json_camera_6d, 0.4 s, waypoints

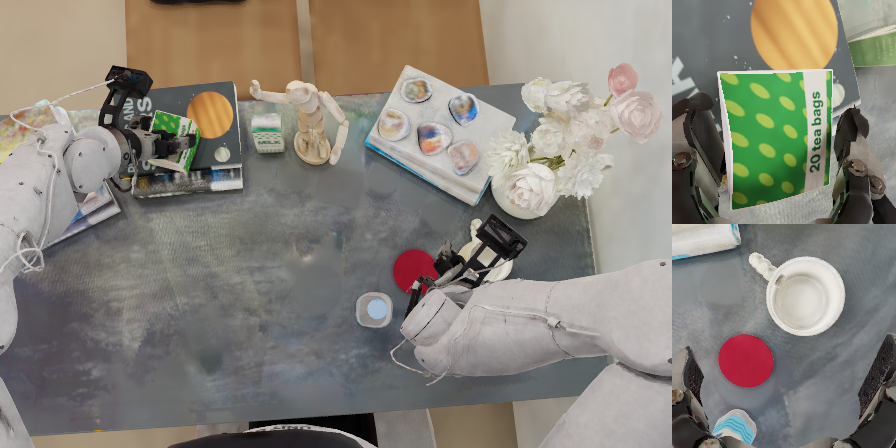R 233 72 1039, 36 -31 88, 77 63 -10, 119. L -293 -157 1108, 38 -28 88, 92 21 -33, 80. Camera 1183, 1 -15 -99
{"right": {"position": [0.233, 0.072, 1.039], "rotation": [0.525, -0.710, -0.469, 0.769, 0.632, -0.096], "gripper": 0.119}, "left": {"position": [-0.293, -0.157, 1.108], "rotation": [0.097, -0.936, -0.339, 0.920, 0.215, -0.329], "gripper": 0.080}}

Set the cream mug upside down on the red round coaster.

{"right": {"position": [0.244, 0.082, 1.052], "rotation": [0.527, -0.709, -0.469, 0.768, 0.633, -0.094], "gripper": 0.120}, "left": {"position": [-0.293, -0.158, 1.107], "rotation": [0.094, -0.935, -0.342, 0.919, 0.214, -0.332], "gripper": 0.072}}
